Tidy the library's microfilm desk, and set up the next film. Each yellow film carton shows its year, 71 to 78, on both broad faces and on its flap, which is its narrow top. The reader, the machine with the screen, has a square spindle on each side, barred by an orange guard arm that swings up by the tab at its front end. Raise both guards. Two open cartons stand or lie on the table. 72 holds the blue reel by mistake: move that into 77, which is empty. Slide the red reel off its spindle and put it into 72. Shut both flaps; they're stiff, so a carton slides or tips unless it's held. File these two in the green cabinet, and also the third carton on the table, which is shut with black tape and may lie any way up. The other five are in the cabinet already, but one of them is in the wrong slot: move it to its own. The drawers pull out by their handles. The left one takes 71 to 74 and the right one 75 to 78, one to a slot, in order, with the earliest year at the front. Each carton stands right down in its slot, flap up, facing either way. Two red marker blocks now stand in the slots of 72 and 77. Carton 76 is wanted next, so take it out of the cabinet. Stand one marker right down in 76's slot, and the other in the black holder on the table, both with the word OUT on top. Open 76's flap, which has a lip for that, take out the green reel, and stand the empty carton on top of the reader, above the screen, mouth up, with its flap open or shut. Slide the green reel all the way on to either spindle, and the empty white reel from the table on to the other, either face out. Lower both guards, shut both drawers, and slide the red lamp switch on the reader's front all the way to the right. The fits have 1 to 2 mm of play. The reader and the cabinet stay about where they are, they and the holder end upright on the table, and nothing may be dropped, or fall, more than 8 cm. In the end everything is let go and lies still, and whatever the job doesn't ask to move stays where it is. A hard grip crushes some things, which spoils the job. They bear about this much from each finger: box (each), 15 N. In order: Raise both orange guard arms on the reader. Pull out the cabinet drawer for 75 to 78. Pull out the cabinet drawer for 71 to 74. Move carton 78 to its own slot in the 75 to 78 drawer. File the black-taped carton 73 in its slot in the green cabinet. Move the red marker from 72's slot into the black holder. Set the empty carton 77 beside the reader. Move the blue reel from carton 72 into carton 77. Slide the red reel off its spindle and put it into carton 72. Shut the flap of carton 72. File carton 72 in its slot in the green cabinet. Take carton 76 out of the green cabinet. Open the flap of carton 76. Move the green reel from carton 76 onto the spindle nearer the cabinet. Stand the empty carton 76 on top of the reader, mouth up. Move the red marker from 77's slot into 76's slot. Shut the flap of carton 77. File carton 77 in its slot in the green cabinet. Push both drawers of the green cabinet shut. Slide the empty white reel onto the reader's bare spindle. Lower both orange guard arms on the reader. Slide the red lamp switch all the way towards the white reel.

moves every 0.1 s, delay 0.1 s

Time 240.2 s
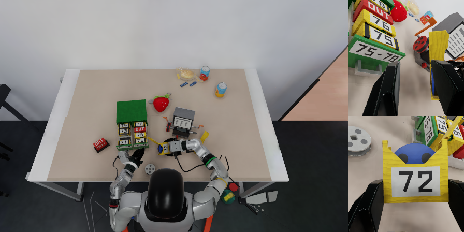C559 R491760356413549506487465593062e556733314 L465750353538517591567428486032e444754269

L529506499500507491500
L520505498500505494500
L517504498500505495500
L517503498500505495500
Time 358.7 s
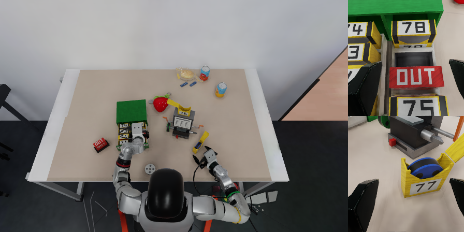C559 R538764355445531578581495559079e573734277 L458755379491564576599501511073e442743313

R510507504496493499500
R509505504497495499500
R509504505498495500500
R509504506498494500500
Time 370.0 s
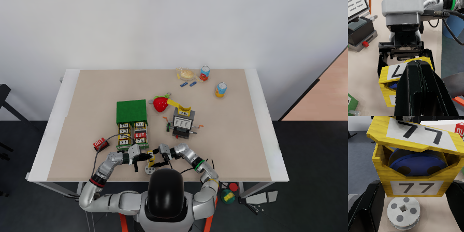C559 R473754337406520473474509596062e546741314 L478738337591536521525492404000e417727287

L501506496
L500507496
L500509496
L500509496
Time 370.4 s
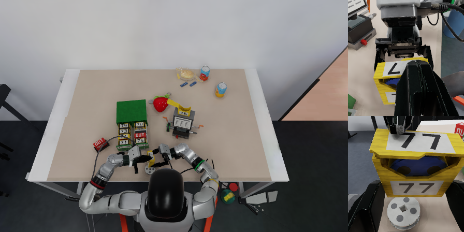C559 R473754337406520473474509596062e546741314 L478740336591536521526493404000e417728285

L501506497
L501505497
L501504497
L501504497
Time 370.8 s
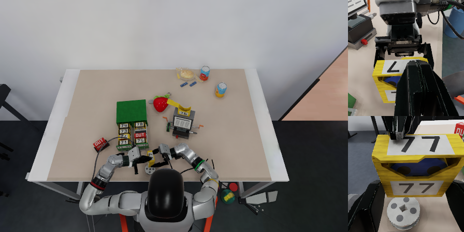C559 R473754337406520473475509596062e546741314 L478740335591535522526494403000e418728284

L501504497
L501504497
L501504497
L501503498
L501503498
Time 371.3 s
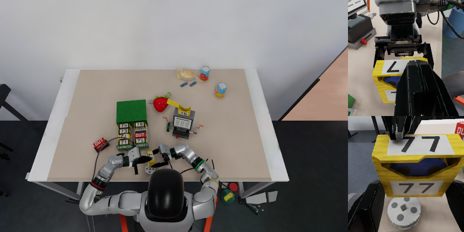C559 R473755337406520473474510596062e546741314 L478741335591535522526494404000e418729284

L501502498
L501502498
L501502498
L500502499
L500502499
L496498499
L493493499
L489489499
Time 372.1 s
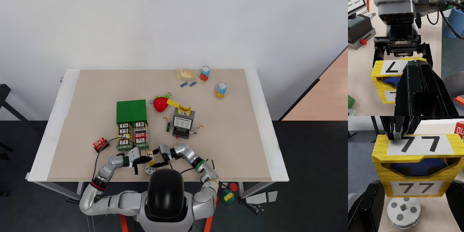C559 R473755337406520473475509596062e546741314 L478741335591535521525494403000e418728284

L488487501
R506507503501502494500 L492489502
R511514508503504488500 L496491503
R515518511505506483500 L498494502
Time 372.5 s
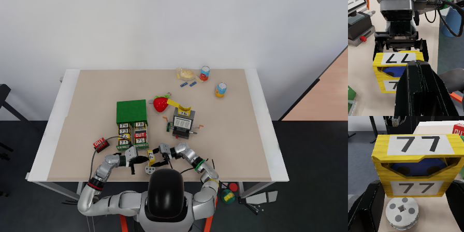C559 R474754338406522475477508597062e547740314 L475739334591536520525491404000e417726283

R517521511505506481500 L499495502
R517521510504506481500 L502500509500502505521
R517521511504506481500 L505505515499504510521
R512516507503504487500 L506511518498505512540
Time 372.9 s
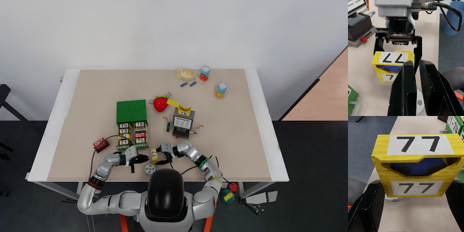C559 R479759343410541484485507599062e550737315 L475738336590539518523493403013e417725286

R508511503501502493500 L504515516496504511540
R504507501500501497500 L503514513496503510540
R504506501 L500511508497502507531
R504506501 L500509507498501506517
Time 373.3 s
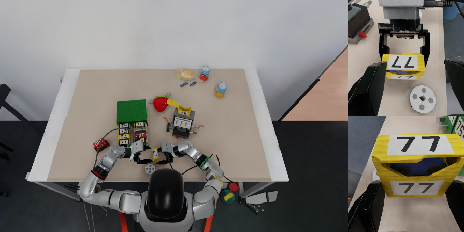C559 R481761344413547487488506599062e551735315 L478741340586550512517493402068e418722296

R504506501 L501506508499501505506
R503505500 L502503509500502506500
R502504500 L501504509500502506500
R501503500 L501505509500502505500
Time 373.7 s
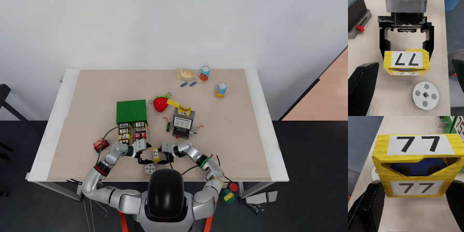C559 R482762344413548487489506599062e551735315 L479743342582556508515493401079e419721300

L501504508500502505500
L501502506500501503500
L500500504
L500498504
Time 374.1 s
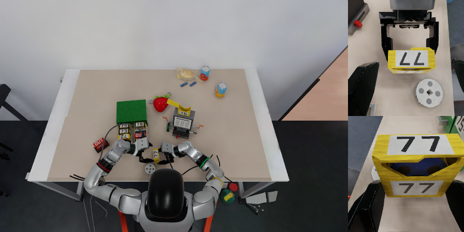C559 R482762344414549487489506599062e551735315 L479745344579561505513491401079e421721303

L500496504
L500496504
L500496504
L501496503
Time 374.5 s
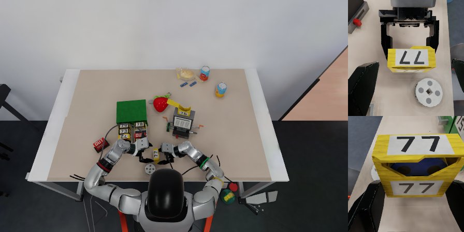C559 R482762344414549487489507599062e551735315 L479746344579561505513491401079e421721303

L501497502
L501498501
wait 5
L503505501502500500500
L506511501504501500500
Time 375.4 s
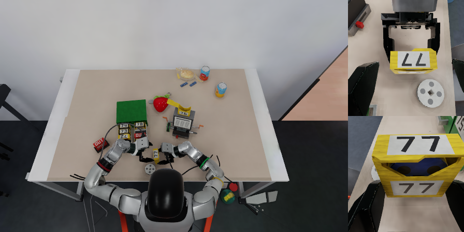C559 R482762344414549487489507599062e551735315 L479745344579560506513493401079e421722304

L505511500503501500500
L505511499
L506510500
L507511499
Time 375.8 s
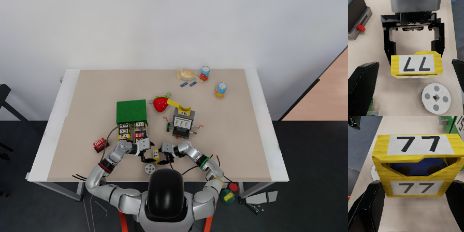C559 R482762344414549487489507599062e551735315 L482747345580559508512497401079e422724304

L504508499
L503507499
L504508500
L505509500
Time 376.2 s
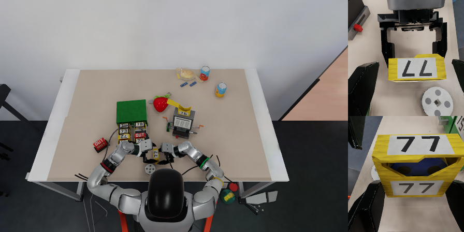C559 R482762344414549487489507599062e551735315 L484750345580559508512496401079e422725304

L505509500
L503507500
L501505500
L500503499
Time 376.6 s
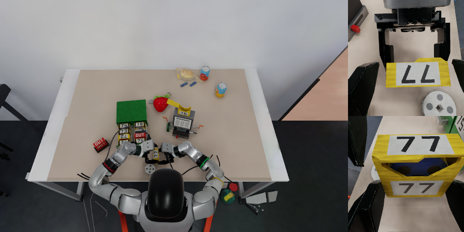C559 R482762344414549487489507599062e551735315 L485751345580559507512497401079e423727305

L499502499499499501495
L500502499499500501495
L500502499499500500494
L499502499500500500494
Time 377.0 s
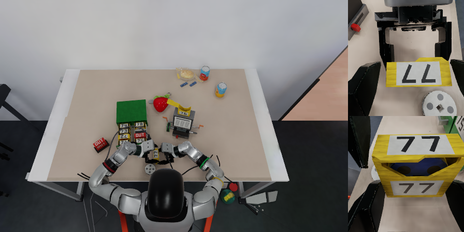C559 R482762344414549487489507599062e551735315 L485752345580560508512497401074e423727305

L500501499500500500494
L500501499500500500494
L499500500500500500494
L499500500500500500494
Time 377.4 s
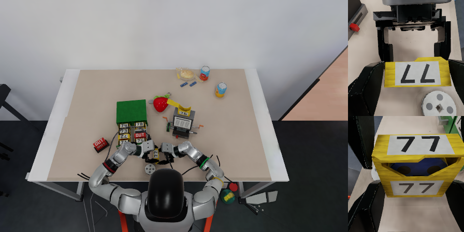C559 R482762344414549487489507599062e551735315 L485752345580560507512496401067e423727305

L499500500500500500494
L499500501500500500494
L499501501500500500495
L500500500500499500495
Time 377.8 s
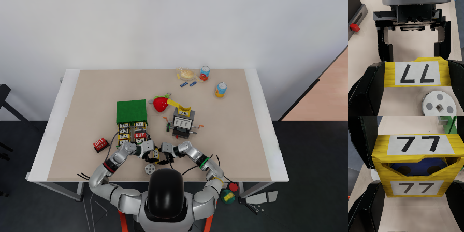C559 R482762344414549487489506599062e551735315 L485752345580560507512496401062e423727305

L500500500500499500495
L500500500500500501507
hold
hold
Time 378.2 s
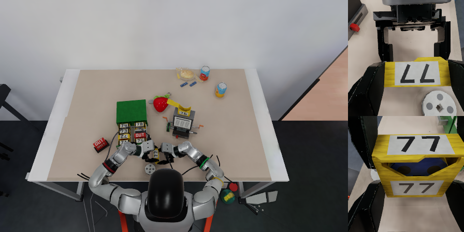C559 R482763344414549487489506599062e551735315 L485752345580560507512496401062e423727305

hold
hold
R501499500500500500518
R501499500500500500518
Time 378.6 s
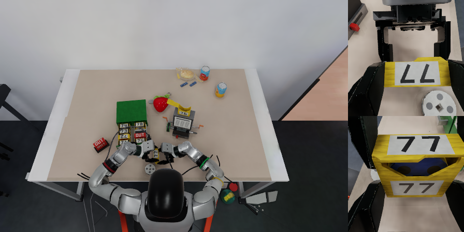C559 R482763344414549487489506599065e551735315 L485752345579560507512496401062e423727305

R500499500500500500511
hold
hold
hold
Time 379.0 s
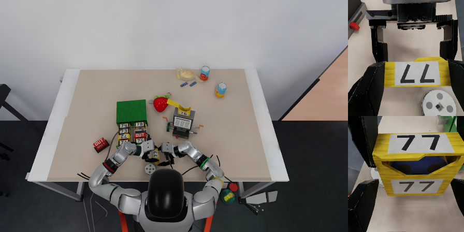C559 R482763344414549487489507599079e552735315 L485752345579561507512496401062e423726305

hold
R507496502
R514492503
R518489504
R517487503
R510491502 L496493504500492501500
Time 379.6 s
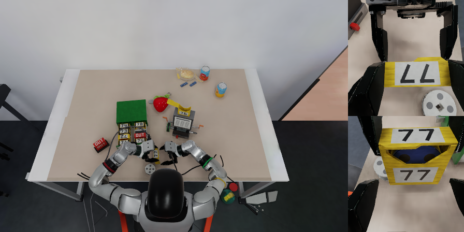C559 R487760345414550487489507599079e554734315 L485752345579560507512496401062e423726305

R504494501 L492486508501484502500
R500497500 L490481511501479501500
L489481512501477501500
L486483515500477501500
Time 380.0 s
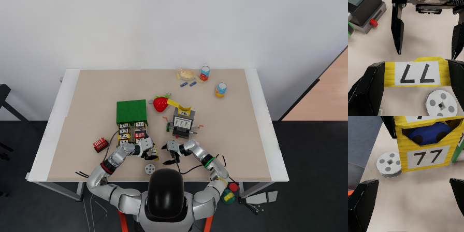C559 R489759345414549487489507599079e556733314 L483747349575562524530500405062e422724304

L484484516500477501500
L482485519501477501500
L482486520500477500500
L481489522500477500500
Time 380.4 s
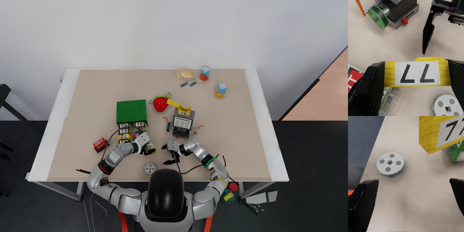C559 R489759345414549487489507599079e556733314 L477742356564562545556503417062e423724306

L480491524499476500500
L479494525499476500500
L479495524499477500500e504495509
L478498524499477500500e501492506
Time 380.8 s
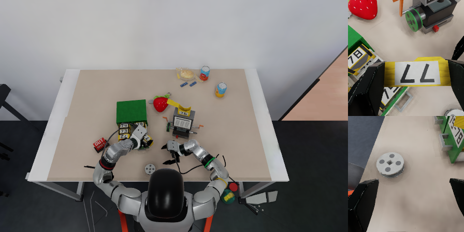C559 R489759345414549487489507599079e556733314 L471738365548562562577504436062e426726310

L480500524498477499500
L485503524498478497500
L485504523498478497500
L485505522499477498500
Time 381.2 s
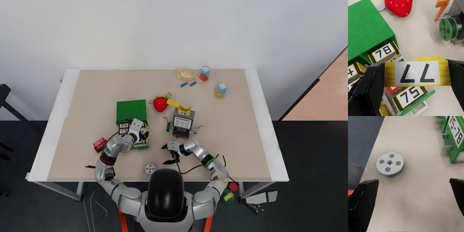C559 R489759345414549487489507599079e556733314 L464737375529562573592504460062e428724313

L486505520499478499500
L491504513499485499500
L493505511499487499500
L494505510499488500500
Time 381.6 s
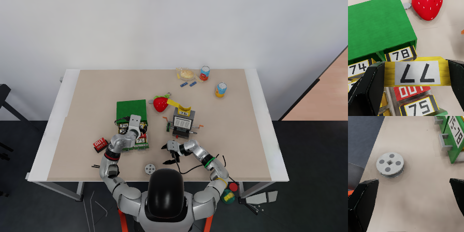C559 R489759345414549487489506599079e556733314 L460739381512562578599503483062e432726317

L496504510499488499500
L496503507500491500500
L498503505500492500500
L498503505500491500500
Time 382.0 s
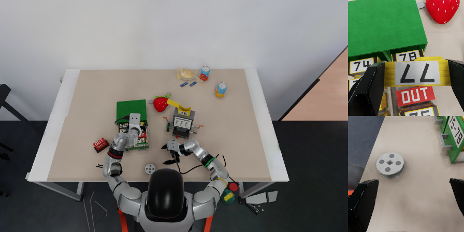C559 R489759345414549487489506599079e556733314 L458740384502563578600502497062e435727318

L498504506500490500500e515510507
L497503507500490500500e516510507
L496501506500492501500
L494500503500495502500
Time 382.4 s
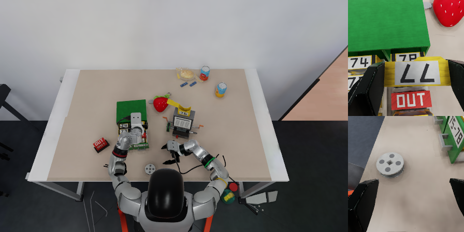C559 R489759345414549487489506599079e556733314 L458742386494563577600501508062e439730320

L499498501
L501497501
L502498501
L502498501
L502498500
